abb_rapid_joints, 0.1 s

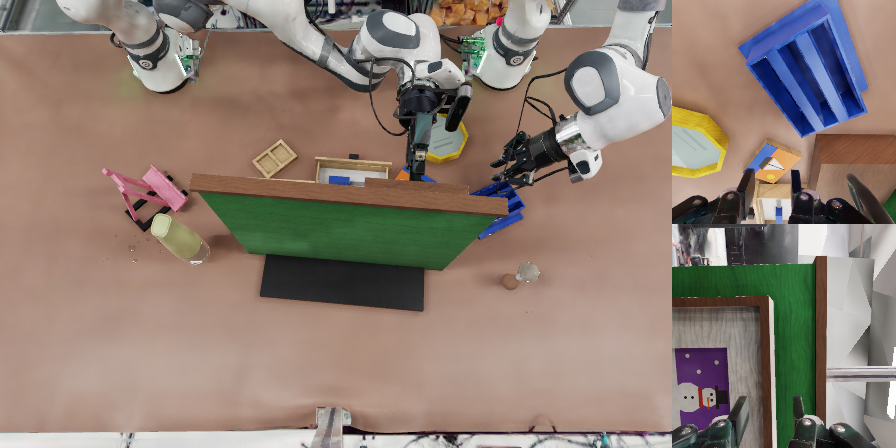R joints 54 54 26 -61 -115 96 21, 534 169 374, 100 -9 0, 0 1 100, 38. L joints -9 -5 5 -147 -44 133 -55, 419 411 156, -4 -50 -87, 100 -9 0, 31. Camera 870 30 1042, -34 -1 -94, 0 100 -2
T_ROB_R: MoveAbsJ [54.0,53.6,25.6,-61.1,-115.0,96.1,21.4], vmax, fine, tool0;
T_ROB_R: g_MoveTo 37.7;
T_ROB_L: MoveAbsJ [-9.0,-5.5,5.4,-147.3,-43.8,133.4,-55.0], vmax, fine, tool0;
T_ROB_L: g_MoveTo 30.6;

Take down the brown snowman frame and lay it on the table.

T_ROB_R: MoveAbsJ [53.8,55.1,25.3,-58.7,-115.3,97.1,20.9], vmax, fine, tool0;
T_ROB_R: g_MoveTo 37.9;
T_ROB_L: g_MoveTo 30.7;
